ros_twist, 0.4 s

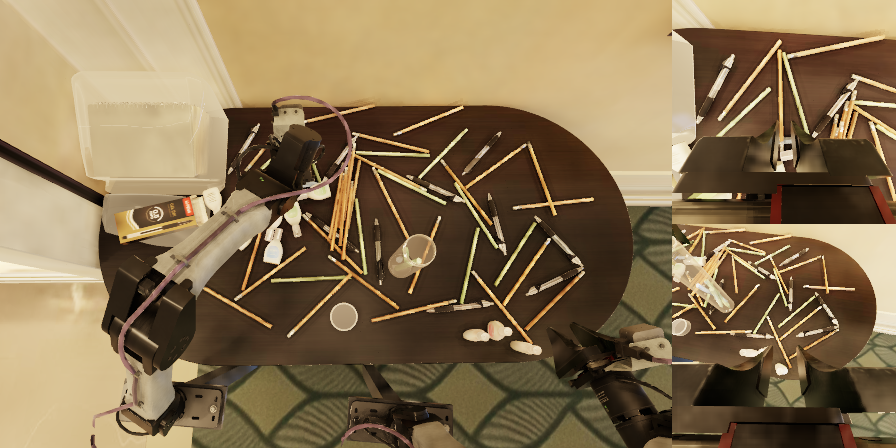R 202 -472 169, 87 24 -44, 27 -96 -1, 37. L 519 26 50, 72 6 -69, 12 -99 3, 18. Camera 195 -85 822, 24 2 -97, 8 -100 0

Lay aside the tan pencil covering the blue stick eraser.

right_twist: {linear: {x: 0.000, y: 0.000, z: 0.000}, angular: {x: 0.00, y: 0.00, z: 0.00}}
right_gripper: {position: 0.037}
left_twist: {linear: {x: -0.001, y: 0.000, z: 0.002}, angular: {x: 0.00, y: -0.01, z: -0.01}}
left_gripper: {position: 0.018}
